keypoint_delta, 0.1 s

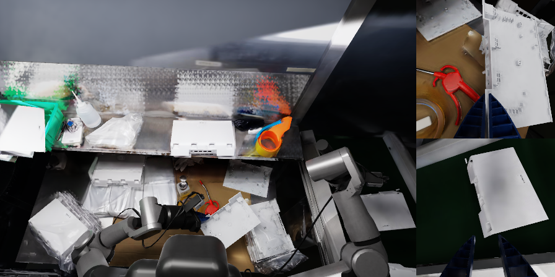R 546 889 295, 65 76 -1, -13 11 -99, 31. L 19 1112 239, 73 67 13, 48 -37 -80, 4. Camera 1269, 2 87 49, 100 -2 0

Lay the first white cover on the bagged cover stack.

R500500500500500495501499504 L567497499500500500505496494
